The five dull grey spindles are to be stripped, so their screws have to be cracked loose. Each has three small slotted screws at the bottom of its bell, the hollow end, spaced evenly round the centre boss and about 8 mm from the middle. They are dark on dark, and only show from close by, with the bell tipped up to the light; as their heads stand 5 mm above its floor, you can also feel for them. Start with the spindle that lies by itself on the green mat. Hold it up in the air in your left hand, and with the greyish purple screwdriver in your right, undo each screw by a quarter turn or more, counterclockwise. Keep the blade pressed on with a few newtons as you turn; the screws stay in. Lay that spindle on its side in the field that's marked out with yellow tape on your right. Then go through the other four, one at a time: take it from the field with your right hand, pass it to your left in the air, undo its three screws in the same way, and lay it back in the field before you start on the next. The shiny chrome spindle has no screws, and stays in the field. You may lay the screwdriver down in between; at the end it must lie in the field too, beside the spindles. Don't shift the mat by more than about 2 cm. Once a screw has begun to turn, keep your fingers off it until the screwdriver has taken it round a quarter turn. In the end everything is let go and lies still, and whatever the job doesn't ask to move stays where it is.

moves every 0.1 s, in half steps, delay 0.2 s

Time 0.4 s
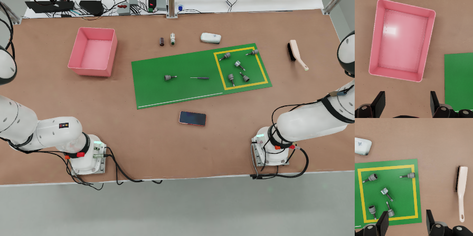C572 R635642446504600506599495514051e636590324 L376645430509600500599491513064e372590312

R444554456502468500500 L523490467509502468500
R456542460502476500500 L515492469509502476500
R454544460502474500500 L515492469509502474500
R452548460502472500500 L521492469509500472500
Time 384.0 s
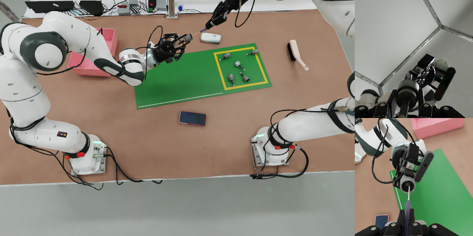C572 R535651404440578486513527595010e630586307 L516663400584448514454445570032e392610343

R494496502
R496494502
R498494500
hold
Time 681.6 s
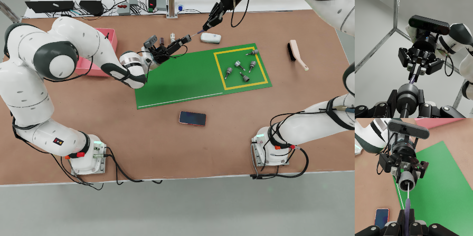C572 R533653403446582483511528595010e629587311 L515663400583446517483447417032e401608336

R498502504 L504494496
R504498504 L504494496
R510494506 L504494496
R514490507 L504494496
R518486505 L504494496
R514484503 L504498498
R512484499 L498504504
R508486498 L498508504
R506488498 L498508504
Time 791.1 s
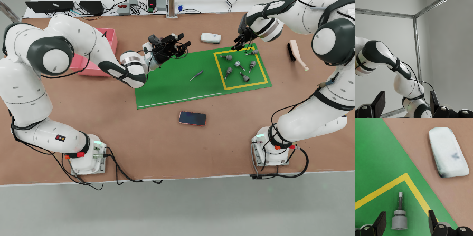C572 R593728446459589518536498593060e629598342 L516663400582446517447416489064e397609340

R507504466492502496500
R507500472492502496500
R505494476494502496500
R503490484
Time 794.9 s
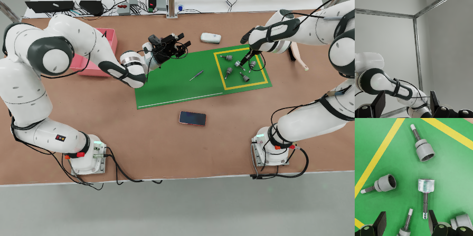C572 R609733415486599502572509569060e631591327 L516663400582446517447416489064e397609340

R540496414499532486500e515480427
R535494421501528488500e515482431
R529492431500522490500e513484436
R524492443502518492500e512488444
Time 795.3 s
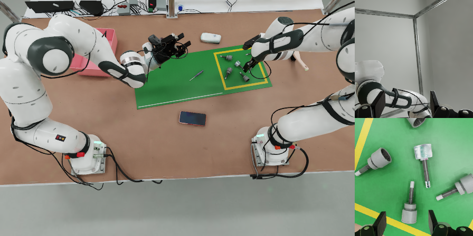C572 R615735404495600499583505555060e633589321 L516663400582446517447416489064e397609340

R518490459502512494500e510490452
R511490470504508496500e508492460
R507488478504504498500
R505488482
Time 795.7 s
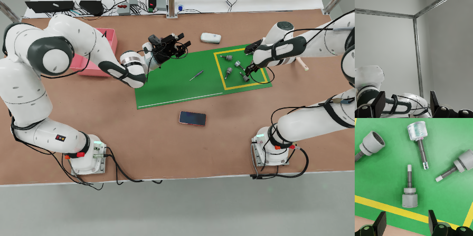C572 R618736398500600498588501548060e633588317 L516663400582446517447416489064e397609340

R505488482
R505488484
R505488484
R502490488
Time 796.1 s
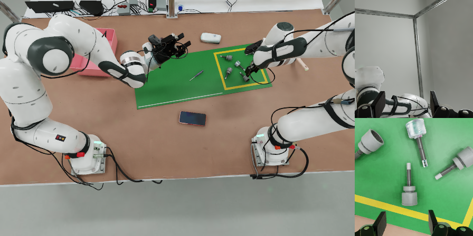C572 R619736397500600498588500547060e634587316 L516663400582446517447416489064e397609340

R500494492
hold
hold
R500504504
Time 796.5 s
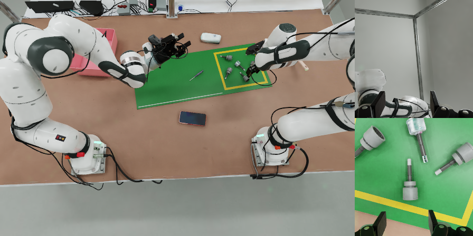C572 R619734395500600500588500547060e634587312 L516663400582446517447416489064e397609340

R500504506
R500504506
R500504506
R500504506
R498504506
R498504506
R498504506
R500504506
R500504504
R500504504
hold
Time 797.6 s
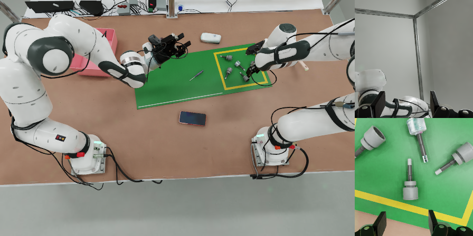C572 R619734395500600500588500547060e634587312 L516663400582446517447416489064e397609340

hold
hold
hold
hold
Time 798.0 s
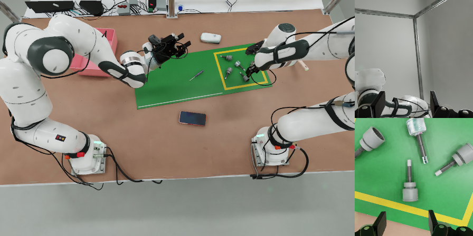C572 R619734396500600500588500547060e634587313 L516663400582446517447416489064e397609340

R500524504
R500548508
R500550506500498500500
R500560504
R500558504
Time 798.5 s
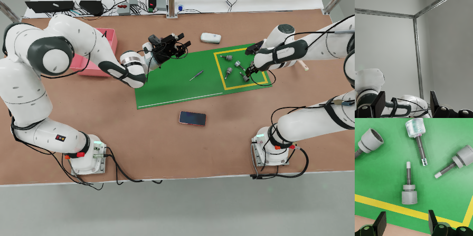C572 R619738397500600501588499547060e633588317 L516663400582446517447416489064e397609340

R500544506
R500538504
R500532504
R500530502
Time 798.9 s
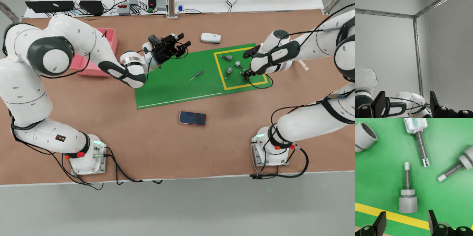C572 R619745397501600500588499547060e632590324 L516663400582446517447416489064e397609340

R498520502
R498518500
R498518500
R498518500
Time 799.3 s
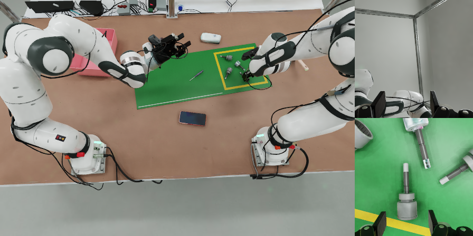C572 R619749397501600500588499547060e631591328 L516663400582446517447416489064e397609340

R500520500
R500522500
R500516500
R500510500
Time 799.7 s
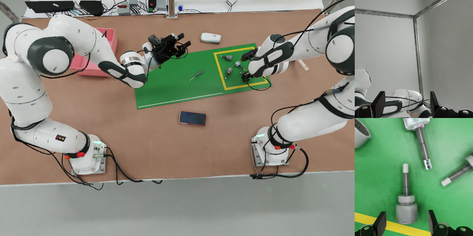C572 R619751397501600500588499547060e631592331 L516663400582446517447416489064e397609340

R500504500
hold
hold
hold
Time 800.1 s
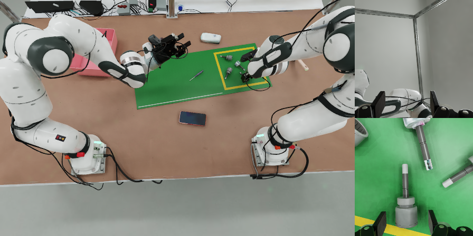C572 R619753398501600500588499547060e630593333 L516663400582446517447416489064e397609340

hold
R500500498500498502460
R500500498500498502460
R500500498500500502460
R498500498500502502460
R498500498500502502470
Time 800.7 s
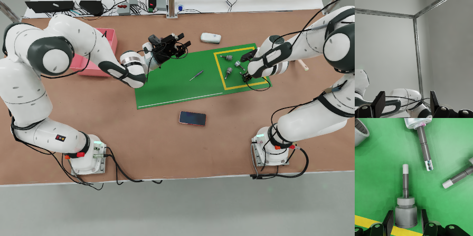C572 R619753398501600500588499548036e630593333 L516663400582446517447416489064e397609340

R498500498500502500470
R498500498500500500470
hold
hold
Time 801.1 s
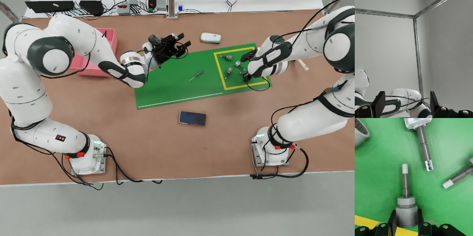C572 R619753398500600500588500548030e631593332 L516663400582446517447416489064e397609340

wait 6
R500454498
R500406498
R496360498
R492326500
R492356500
R474364497500490496490
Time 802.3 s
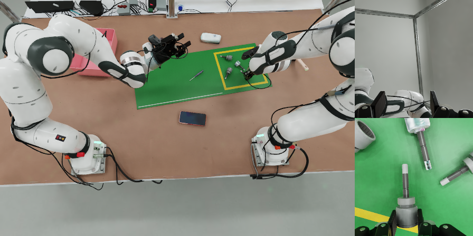C572 R619745398500600499588501548030e632590325 L516663400582446517447416489064e397609340

R458376494498480492490
R432380499495466488490
R418378509495456484490
R407378514495450482490
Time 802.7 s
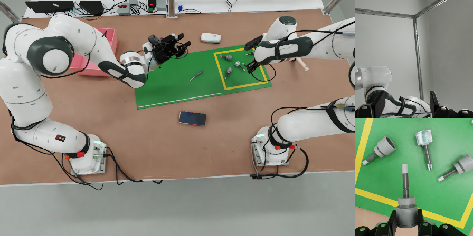C572 R614725398500600499585500553030e634586308 L516663400582446517447416489064e397609340

R407378518493448480490
R409380520493448478490
R411382522493448478490
R411384526495448478490
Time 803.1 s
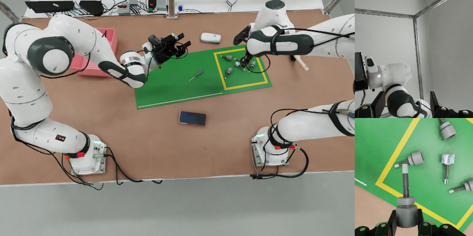C572 R598709398507600497570498572030e633586303 L516663400582446517447416489064e397609340

R411388528493448478490
R409392532493448478490
R406394536493448478490
R406394540493448478490
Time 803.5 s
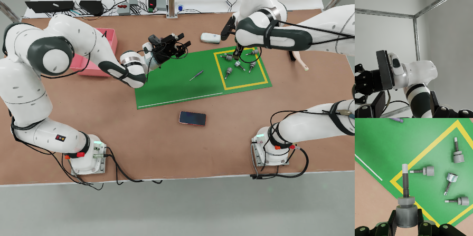C572 R582692398516599497547495588030e631586303 L516663400582446517447416489064e397609340

R404392542493450476490
R404390542493450476490
R402390542493452476490
R402390544493452478490
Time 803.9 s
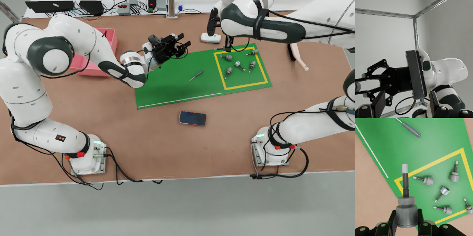C572 R566677399524597500520495598030e626587310 L516663400582446517447416489064e397609340

R400390546495452478490
R404408542495458480490
R408428538497466482490
R430452535499478486490
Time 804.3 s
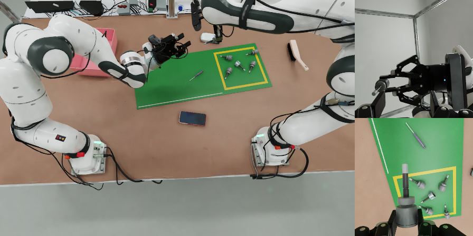C572 R550662400532595504493498600030e617591319 L516663400582446517447416489064e397609340

R441478532500490490490
R451494528500498492490
R459500522502502492490
R475498523504502492490
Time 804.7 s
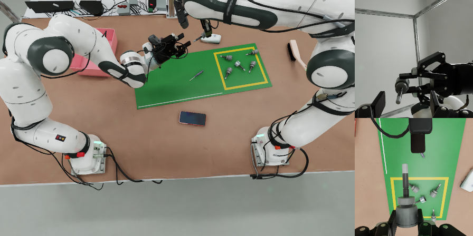C572 R537657401534594506479501598030e609596327 L516663400582446517447416489064e397609340

R479496521506504492490
R483494519506506494490
R485492517506508494490
R489492518508508494490
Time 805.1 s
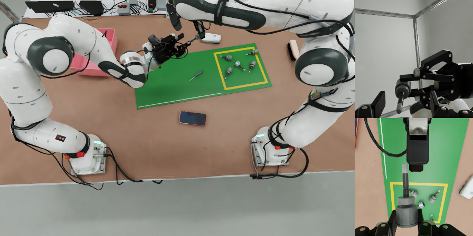C572 R531660401535594506477503597030e604600331 L516663400582446517447416489064e397609340

R491492518508508492490
R493494518508510492490
R493494518508510492490
R491494518508510494490
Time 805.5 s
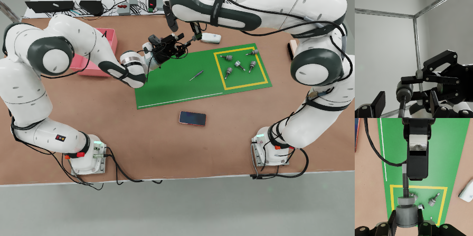C572 R528661400535594506476503597030e602602332 L516663400582446517447416489064e397609340

R497492520508508494490
R503490520508508494490
R509486522508508492490
R511486522508508492490
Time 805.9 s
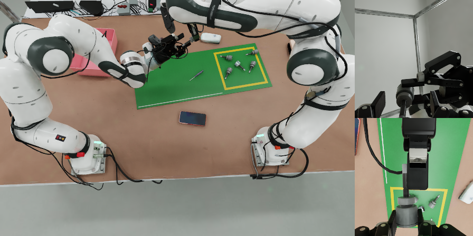C572 R525662399535594505476503597030e600603333 L516663400582446517447416489064e397609340

R511486522508508494490
R509486520508508494490
R507490516506508494490
R504494510504506496490
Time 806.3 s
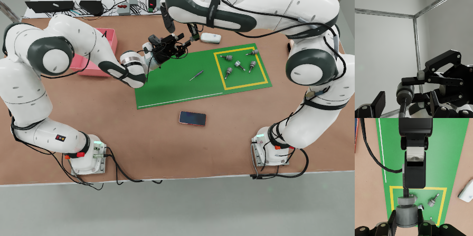C572 R526661400536593506477502597030e599604333 L516663400582446517447416489064e397609340

R500498506
hold
hold
hold
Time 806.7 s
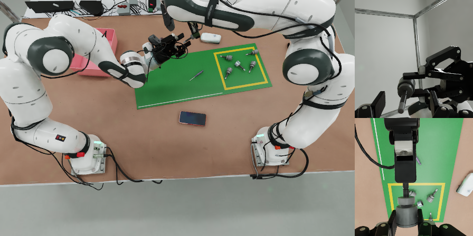C572 R526660402538592507480500598030e598605334 L516663400582446517447416489064e397609340

hold
hold
hold
hold
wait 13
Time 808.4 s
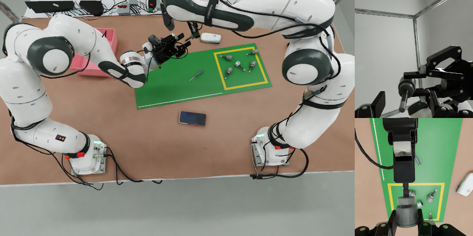C572 R526660402538592507481500598030e598605334 L516663400582446517447416489064e397609340

R488506496
R476510493
R474510495
R470514497
R470518503
R468520507
R472518509
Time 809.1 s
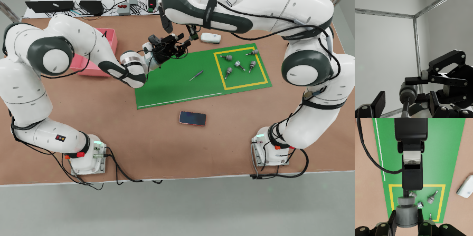C572 R524660400538592508479500598030e597605333 L516663400582446517447416489064e397609340

R470516511
R470514511
R468514511
R468514509
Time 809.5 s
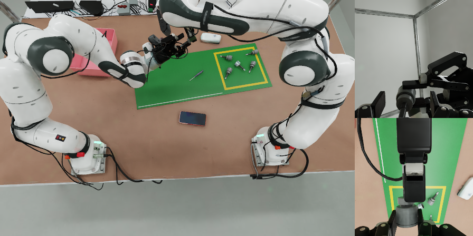C572 R522663399538592508479501598030e595606334 L516663400582446517447416489064e397609340

R470512509
R476510511
R480506511
R484504511
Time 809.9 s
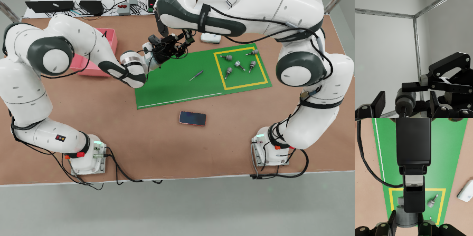C572 R520664399538592508479500598030e594608334 L516663400582446517447416489064e397609340

R486504511
R486504511
R486504511
R486500509
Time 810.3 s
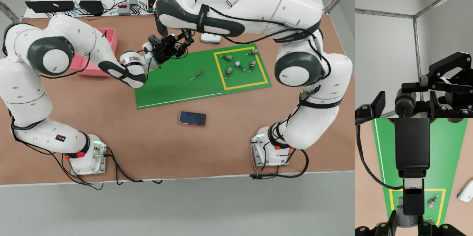C572 R520664399538592508479501598030e593609335 L516663400582446517447416489064e397609340

R490496508
R496492504
R500492502
R502494498
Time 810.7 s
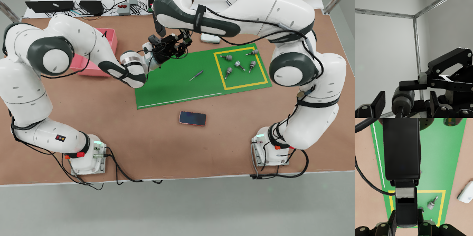C572 R518666400538592507480501598030e591611336 L516663400582446517447416489064e397609340

R502496498
R504500496
R504500496
R504500498
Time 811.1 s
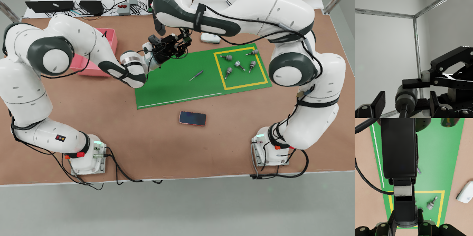C572 R517665401538592507481500598030e591611336 L516663400582446517447416489064e397609340

R504500498
R504500498
R504500498
R504500498
R504500498
R504500498
R504500498
R504500498
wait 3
L500500500500500500460
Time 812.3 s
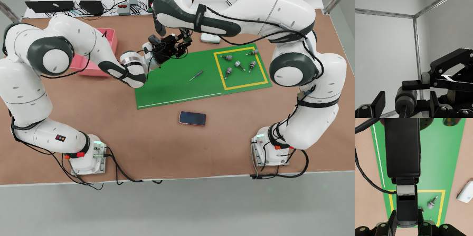C572 R518665400538592507480500598030e591611336 L516663400582446517447416489064e397609340

L500500500500500500460
R498502502 L500500500500500500460
R496502502 L500500500500500500460
L500498500500500500469
